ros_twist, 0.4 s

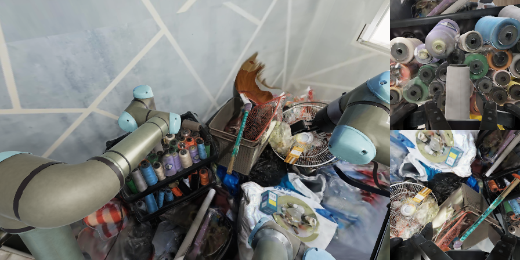R 370 -364 402, 45 1 -89, 0 100 1, 88. L 599 210 162, 0 0 -100, -27 96 1, 59. Camera -50 47 905, 69 -4 -72, -10 -99 -3

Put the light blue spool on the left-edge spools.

right_twist: {linear: {x: 0.000, y: 0.000, z: 0.000}, angular: {x: 0.00, y: 0.00, z: 0.00}}
right_gripper: {position: 0.088}
left_twist: {linear: {x: -0.003, y: -0.106, z: 0.109}, angular: {x: 0.00, y: 0.00, z: 0.00}}
left_gripper: {position: 0.060}
